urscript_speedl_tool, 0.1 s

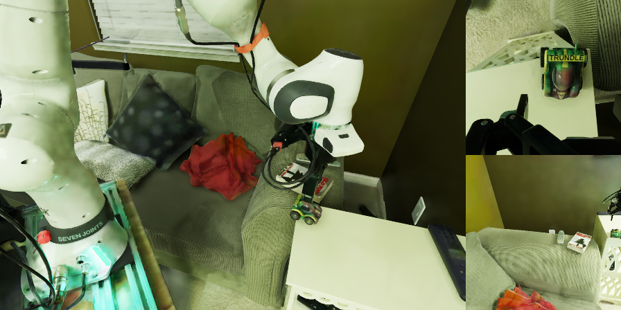R 197 466 487, -1 100 1, 50 0 87, 88. Camera 565, -1 58 81, 100 2 0

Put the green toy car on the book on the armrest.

speedl(in_tool([0.001, -0.004, 0.027, 0.03, 0.02, -0.02]), a=5)
rq_move(0)
